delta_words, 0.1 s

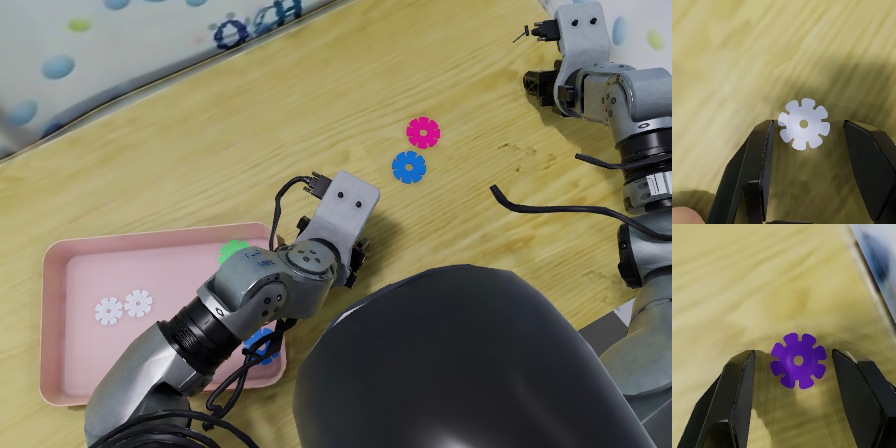R 264 701 389, -7 82 57, 100 2 9, 41. L 11 700 188, 27 83 49, 87 0 -49, 41. Camera 713, 0 96 28, 100 0 0

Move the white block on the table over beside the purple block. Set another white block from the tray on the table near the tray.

R up 6 near 6 tipnear 1 ccw 1 tipright 1 close 1 L right 1 up 9 near 2 tipaway 0 open 1
